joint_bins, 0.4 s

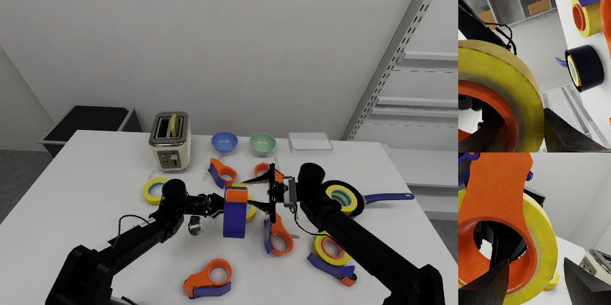R joints 24 91 67 16 -68 -30, 304 -7 259, 1 100 -1, 91 0 42, 49. L joints -22 84 46 40 68 110, 278 27 209, -2 -100 -1, 32 0 -95, 27. Camera -65 38 802, 70 2 -72, 4 -100 2

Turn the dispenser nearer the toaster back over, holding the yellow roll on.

134 131 130 130 133 130 146 128 128 128 129 129 127 0
